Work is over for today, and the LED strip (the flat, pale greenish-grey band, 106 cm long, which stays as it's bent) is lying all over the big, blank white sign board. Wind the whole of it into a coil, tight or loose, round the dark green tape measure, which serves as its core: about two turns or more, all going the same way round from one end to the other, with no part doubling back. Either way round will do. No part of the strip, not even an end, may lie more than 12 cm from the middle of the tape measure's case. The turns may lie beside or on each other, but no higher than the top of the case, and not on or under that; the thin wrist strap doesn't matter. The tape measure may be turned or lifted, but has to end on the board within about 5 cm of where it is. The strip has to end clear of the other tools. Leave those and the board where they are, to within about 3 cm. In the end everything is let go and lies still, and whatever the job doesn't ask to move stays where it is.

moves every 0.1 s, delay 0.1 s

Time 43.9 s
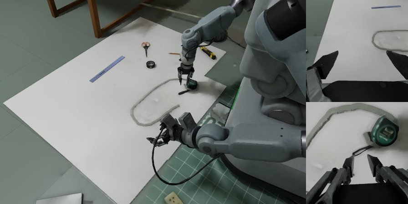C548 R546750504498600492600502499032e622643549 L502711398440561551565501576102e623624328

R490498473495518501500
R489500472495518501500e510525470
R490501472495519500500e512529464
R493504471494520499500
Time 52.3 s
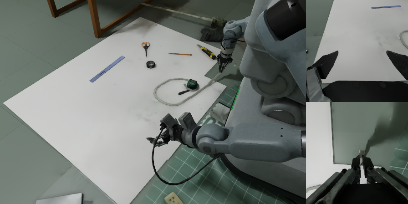C548 R607755539500600501587500451007e687641518 L502711398440561551565501576102e623624328

R513490527502495500494e507489507
R515488534503494500494e508486509
R509491523502497500494
R509489522502496499494
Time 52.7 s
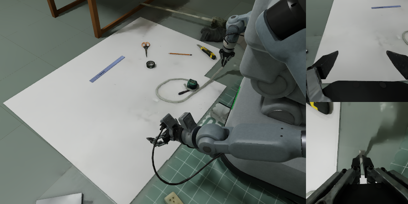C548 R612751550501600503590501457007e689636522 L502711398440561551565501576102e623624328

R511485525503494500494
R513481532504494500494
R509488520502496500494
R510482527503494500494
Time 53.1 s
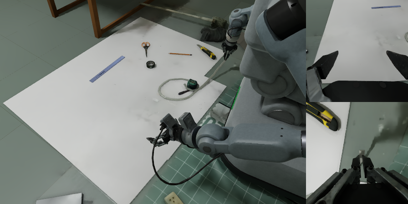C548 R616745561501600508594502465007e693628527 L502711398440561551565501576102e623624328

R515473538504490500494
R515465551505487500494
R512465549505487499494
R506467550506485499494
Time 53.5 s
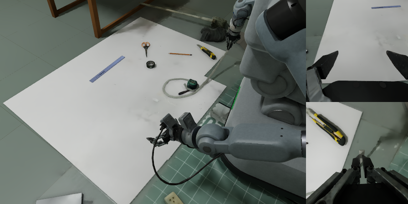C548 R622733577499599513598503482007e695617534 L502711398440561551565501576102e623624328

R502469550506484499494
R496471549507483498494
R491473545507482498494
R485477537506484498494
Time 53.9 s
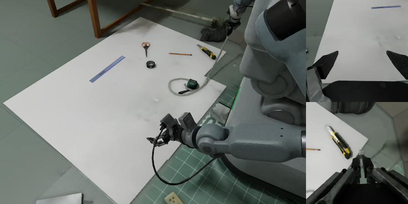C548 R620722594497598520600502504007e694608542 L502711398440561551565501576102e623624328

R484480531505486498494
R485485524504488498494
R481488523503489498494e481476526
R476490523503487498494e473469533
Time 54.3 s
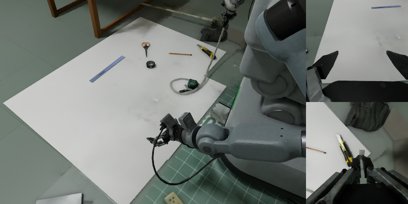C548 R614715605495597525597499524007e689601550 L502711398440561551565501576102e623624328

R479491521503488497494
R479497516502490496494
R471500515501489496494
R470499516501489497494e480518509
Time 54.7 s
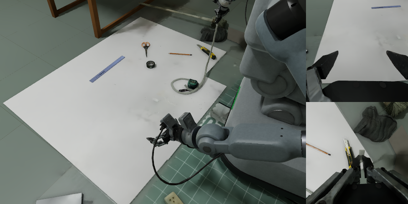C548 R603712612494596528591494540006e678591561 L502711398440561551565501576102e623624328

R477501511500493499494e488522503
R478500508501495499494
R481501506500495499494
R480502502499496500494e488512503
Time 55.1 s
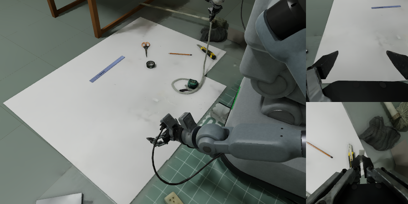C548 R593713616494596527585491552006e672599563 L502711398440561551565501576102e623624328

R485500505500497500494e488502506
R488500504
R491500503500498499494
R492501502
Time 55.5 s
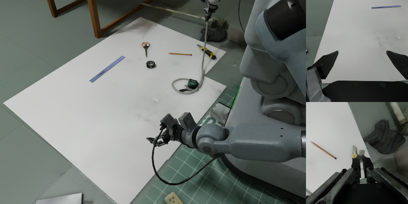C548 R589713617494596527583490554006e669602564 L502711398440561551565501576102e623624328

R492501503500498500494e492494506
R493501503e491491507
R495499504500498499494
R495500502
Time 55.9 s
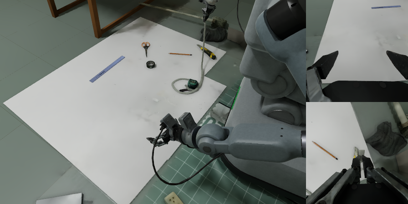C548 R586713618493596526582490557006e666602565 L502711398440561551565501576102e623624328

R497500501
Re498494502
Re499494502
hold
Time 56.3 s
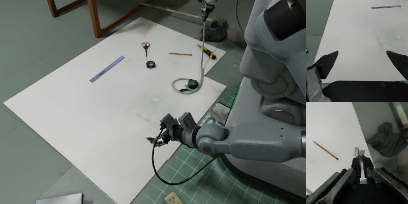C548 R585713618494596526581490557006e665603565 L502711398440561551565501576102e623624328

hold
hold
hold
hold
hold
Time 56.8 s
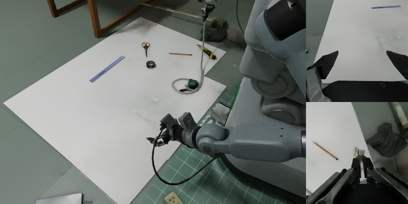C548 R585713618494596526581490557006e665602566 L502711398440561551565501576102e623624328

hold
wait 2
R486501506500496500494
R472501511500493500494
R467501515500492500494
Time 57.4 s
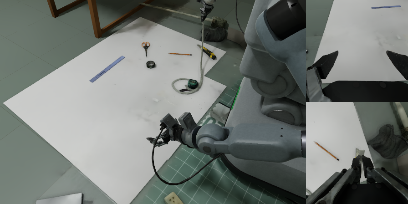C548 R581714619492596525579490560006e662601567 L502711398440561551565501576102e623624328

R479500512501495500494
R480501511501495499494
R471502509500493499494
R463501510500491500494
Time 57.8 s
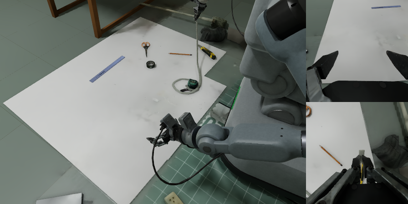C548 R568714623489596524572491568006e649597572 L502711398440561551565501576102e623624328

R477500510501494499494
R480501507501495499494
R471503501500493499494
R463503498500491499494
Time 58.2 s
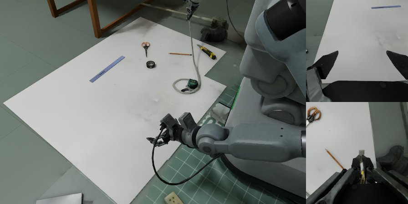C548 R556715625487596523565491575006e636595574 L502711398440561551565501576102e623624328

R475501500501494499494
R479502499501495499494
R474504494501493499494
R464505487500491499494
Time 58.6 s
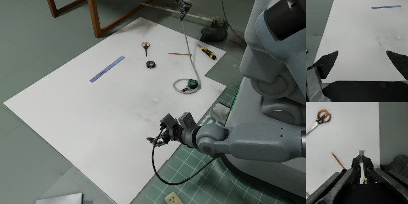C548 R547716624486596523559490580006e626594574 L502711398440561551565501576102e623624328

R476503491500494499494
R480503492501495499494
R477505487501494499494
R468507478500491499494e469496495
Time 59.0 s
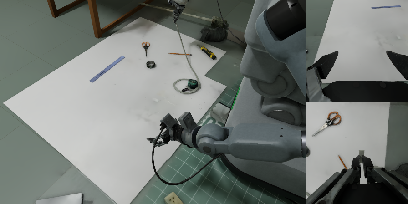C548 R536717620485596522551489585006e617594573 L502711398440561551565501576102e623624328

R478505484499494500494e474492496
R482503487501494499494
R481505484501493498494
R472507472500491499494
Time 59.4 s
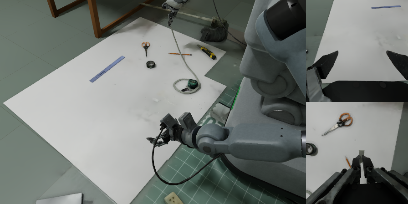C548 R527719613484597520543489590006e608593571 L502711398440561551565501576102e623624328

R481505480500494500494
R487507481500494499494e481494494
R486510474500492498494e477494492
R480510467501490498494
